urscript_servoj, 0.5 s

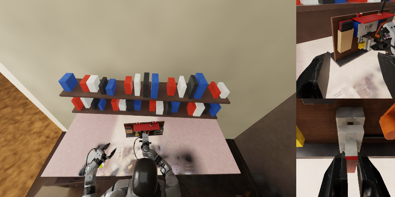R joints -50 -3 38 8 52 31 -56, 390 34 47, 89 12 -43, 13 -99 0, 12. L joints 35 55 52 -23 -67 12 -43, 235 264 179, 86 -51 -4, -51 -86 1, 59. Camera -69 12 1021, 70 1 -72, 4 -100 3
servoj([-0.8753, -0.0566, 0.6698, 0.1359, 0.8998, 0.5420, -0.9742]) # right
rq_move(217) # right
servoj([0.6141, 0.9533, 0.9084, -0.3965, -1.1725, 0.2160, -0.7587]) # left
rq_move(66) # left

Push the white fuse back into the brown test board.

servoj([-0.9017, -0.0516, 0.6601, 0.1848, 0.8965, 0.5319, -0.9466]) # right
rq_move(255) # right
rq_move(63) # left
